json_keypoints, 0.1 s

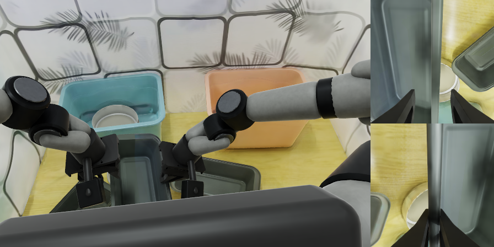R 299 23 194, -6 53 -84, -9 84 54, 9. L 285 139 254, 0 -14 -99, -11 98 -14, 34. Camera -48 -10 790, 65 -4 -76, -10 -99 -3
{"right": {"points": [307.1, -41.5, 295.6, 300.7, 10.5, 186.7, 298.2, 34.8, 202.3]}, "left": {"points": [285.1, 155.9, 372.6, 282.6, 165.4, 250.0, 288.3, 112.6, 257.6]}}

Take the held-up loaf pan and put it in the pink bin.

{"right": {"points": [304.3, -56.3, 312.9, 302.4, -5.2, 203.9, 302.5, 12.1, 213.9]}, "left": {"points": [286.6, 158.4, 380.7, 285.3, 169.8, 258.1, 291.7, 115.6, 265.3]}}
